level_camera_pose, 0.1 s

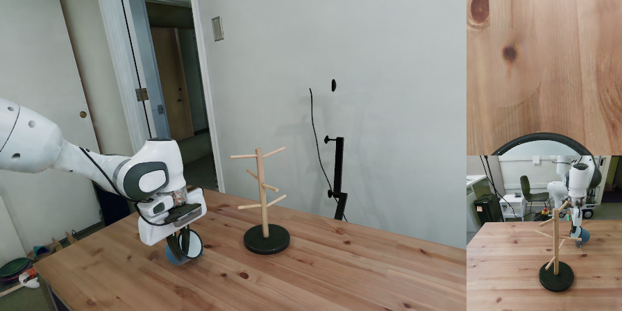R -203 466 659, -2 100 0, -67 -1 -75, 14. Camera 542, -3 28 96, 99 12 0
R449616415498600500433499425014

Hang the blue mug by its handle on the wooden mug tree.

R449613414500600500434500425000
